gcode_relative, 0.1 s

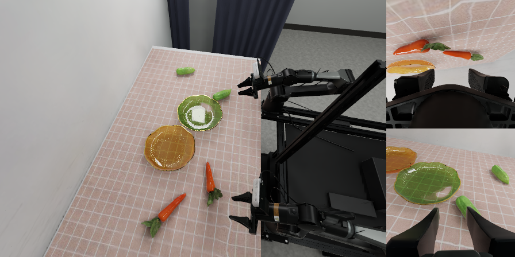R 189 -277 143, 88 8 -46, 15 -98 12, 39. L 182 292 128, 86 -3 -51, 11 99 13, 59. Camera 308 407 821, 10 -51 -85, -98 -18 0

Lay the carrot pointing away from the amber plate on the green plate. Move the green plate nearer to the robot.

T1 G91 G1 X13.4 Y-3.2 Z-5.7 A1.5 B7.6 C-1.2 S34.3
T2 G91 G1 X6.4 Y-8.9 Z-5.3 A3.4 B6.8 C-3.7 S58.5
